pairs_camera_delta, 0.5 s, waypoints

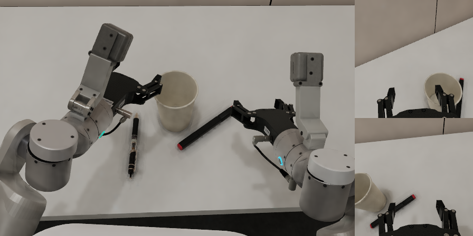R 144 -22 870, -21 -43 88, 98 -3 21, 72. L -71 -81 847, 36 -50 79, 90 41 -15, 72. Camera 855, 0 -51 -86

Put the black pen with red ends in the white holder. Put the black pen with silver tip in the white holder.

R: position x=-18 y=-2 z=+11 rotation rx=-19.5 ry=-0.5 rz=+4.5 | L: position x=-3 y=-4 z=-12 rotation rx=-15.0 ry=-5.5 rz=-1.7
